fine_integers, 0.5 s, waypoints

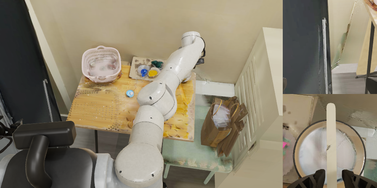R 604 -462 98, 33 -9 -94, -8 -99 6, 21. L 352 309 143, 78 -18 -60, -25 -97 -3, 82. Camera -191 -194 1077, 56 -4 -83, -7 -100 0
60415,-46163,9799,30184,-1069,5208,2072,35249,30946,14345,27095,-3694,13637,8240

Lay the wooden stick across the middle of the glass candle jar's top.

59785,-45949,12403,30222,-1078,5192,3159,35249,30946,14344,27096,-3693,13637,8240
